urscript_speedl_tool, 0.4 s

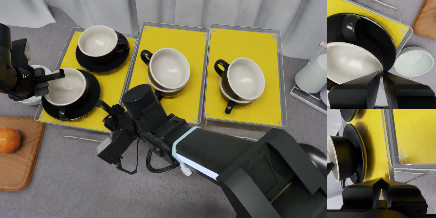R -155 603 260, -74 59 34, 54 81 -23, 0. L -303 546 320, 2 92 39, -98 10 -18, 4. Camera 752, -2 90 43, 100 2 0

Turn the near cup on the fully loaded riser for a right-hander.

speedl(in_tool([0.000, 0.000, 0.000, 0.00, 0.00, 0.00]), a=5) # right
rq_move(255) # right
speedl(in_tool([0.023, -0.012, -0.021, -0.37, 0.08, -0.70]), a=5) # left
rq_move(255) # left
